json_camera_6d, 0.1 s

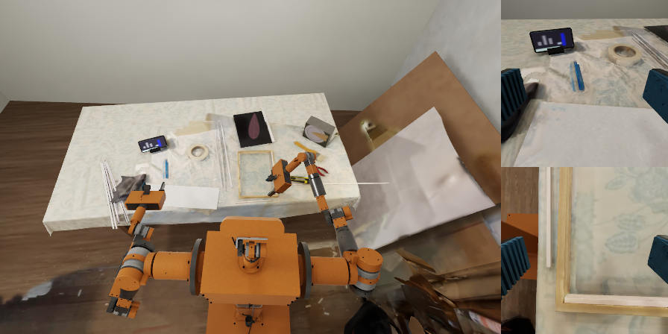R 106 111 1460, -49 55 67, -6 -79 61, 88. L -487 91 1319, 0 -56 83, 100 -1 -1, 88. Camera 1348, 1 -54 -84
{"right": {"position": [0.106, 0.111, 1.460], "rotation": [-0.867, -0.259, -0.426, -0.062, -0.792, 0.608], "gripper": 0.088}, "left": {"position": [-0.487, 0.091, 1.319], "rotation": [-0.008, -0.830, -0.558, 1.000, -0.006, -0.005], "gripper": 0.088}}

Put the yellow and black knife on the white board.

{"right": {"position": [0.225, 0.074, 1.488], "rotation": [-0.781, -0.383, -0.493, 0.023, -0.807, 0.590], "gripper": 0.088}, "left": {"position": [-0.487, 0.094, 1.321], "rotation": [-0.010, -0.830, -0.557, 1.000, -0.006, -0.009], "gripper": 0.088}}
